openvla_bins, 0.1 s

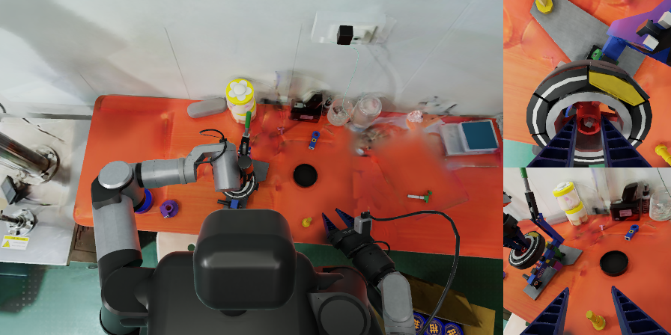R 243 139 1037, -43 -66 62, 90 -22 38, 50. L -49 44 1147, 6 12 99, 96 -28 -2, 28. Camera 1244, 0 -31 -95

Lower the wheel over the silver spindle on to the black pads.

128 128 128 128 128 128 125 128 129 130 128 128 128 0
